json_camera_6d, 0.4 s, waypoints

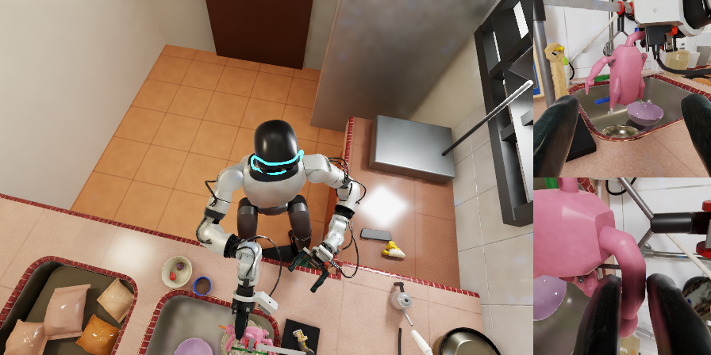R -71 421 718, -12 99 -9, -14 -11 -98, 16. L 113 314 817, -67 61 -42, -74 -62 27, 71. Camera 1127, 0 -43 -90
{"right": {"position": [-0.071, 0.421, 0.718], "rotation": [0.983, 0.108, -0.149, -0.137, -0.107, -0.985], "gripper": 0.016}, "left": {"position": [0.113, 0.314, 0.817], "rotation": [0.094, -0.495, -0.864, -0.740, -0.616, 0.272], "gripper": 0.071}}

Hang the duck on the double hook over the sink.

{"right": {"position": [-0.071, 0.422, 0.718], "rotation": [0.982, 0.106, -0.157, -0.148, -0.089, -0.985], "gripper": 0.031}, "left": {"position": [0.144, 0.309, 0.833], "rotation": [0.057, -0.456, -0.888, -0.830, -0.517, 0.212], "gripper": 0.060}}
